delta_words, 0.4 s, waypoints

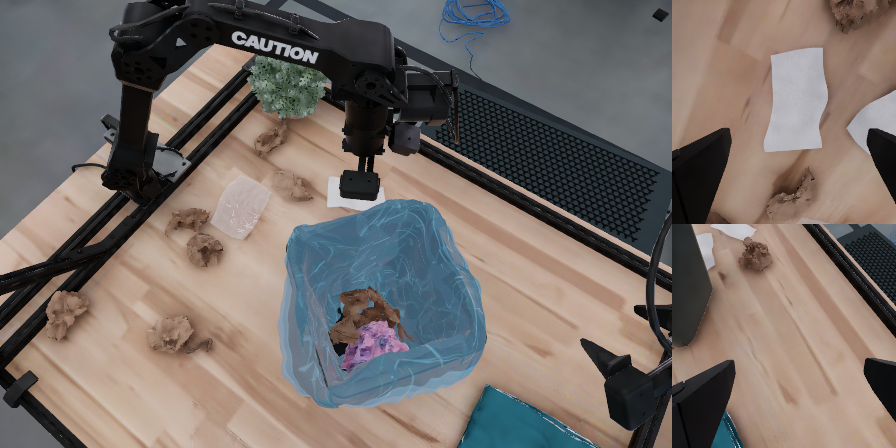R 323 516 94, -32 74 60, 88 0 47, 79. L 33 617 377, 0 100 0, -12 0 -99, 79. Camera 710, -1 91 41, 100 1 0

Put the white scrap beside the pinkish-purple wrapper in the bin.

R tipaway 0 open 1 L left 7 down 82 near 5 cw 2 open 1
